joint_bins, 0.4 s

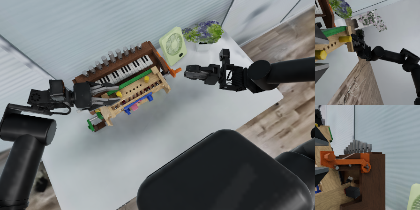R joints -77 -82 128 -105 -147 10 51, 394 -265 213, 65 76 1, 1 1 -100, 36. L joints -53 44 -62 -88 46 -9 -72, 415 38 319, -33 -91 -24, -91 37 -19, 32. Camera 163 28 848, 26 -16 -95, -52 -85 0

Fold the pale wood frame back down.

128 128 128 128 128 128 128 88 128 127 128 127 127 128 129 77
